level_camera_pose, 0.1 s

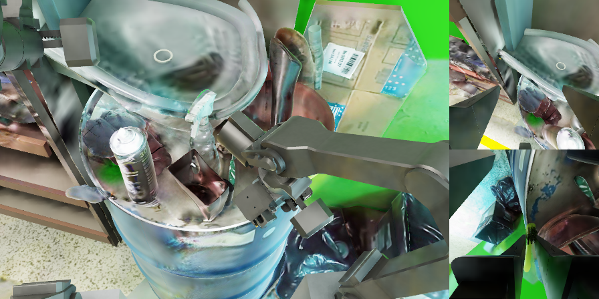R 129 623 346, 24 91 33, -56 -16 82, 9. L -264 388 455, -8 64 76, 99 0 11, 86. Camera 717, 2 82 57, 100 -2 0
R532656336524591533444484582009 L434597364492564576599500511086

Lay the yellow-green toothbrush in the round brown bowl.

R534643339517593532436486576000
